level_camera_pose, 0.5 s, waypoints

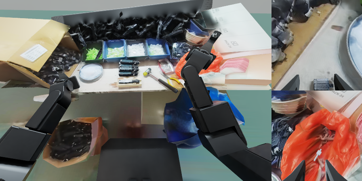R 324 365 405, 55 50 67, 77 1 -63, 28. L -384 513 356, -27 66 70, 94 1 35, 46. Base. Camera 532, 0 87 50, 100 0 0
R581591351555550567577501437028 L404628339473566570594501535046 B500500500

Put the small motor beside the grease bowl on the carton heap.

L405629339473567570593500536037
